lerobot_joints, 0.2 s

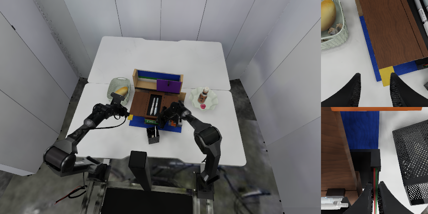R joints 32 111 -77 32 49 105, 314 -9 120, 2 48 -88, -100 5 0, 4. L joints -21 72 -54 3 39 -4, 317 202 222, 54 -17 -82, -31 -95 0, 32. Camera -158 -44 1065, 52 3 -85, 9 -100 3
{"right_j1.pos": 31.8, "right_j2.pos": 110.5, "right_j3.pos": -76.9, "right_j4.pos": 32.4, "right_j5.pos": 48.7, "right_j6.pos": 105.3, "right_grip.pos": 4, "left_j1.pos": -20.9, "left_j2.pos": 72.4, "left_j3.pos": -54.3, "left_j4.pos": 3.0, "left_j5.pos": 39.4, "left_j6.pos": -3.6, "left_grip.pos": 33}

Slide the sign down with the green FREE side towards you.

{"right_j1.pos": 31.9, "right_j2.pos": 111.1, "right_j3.pos": -76.4, "right_j4.pos": 32.6, "right_j5.pos": 47.9, "right_j6.pos": 105.3, "right_grip.pos": 0, "left_j1.pos": -20.9, "left_j2.pos": 72.4, "left_j3.pos": -54.3, "left_j4.pos": 3.0, "left_j5.pos": 39.4, "left_j6.pos": -3.6, "left_grip.pos": 33}
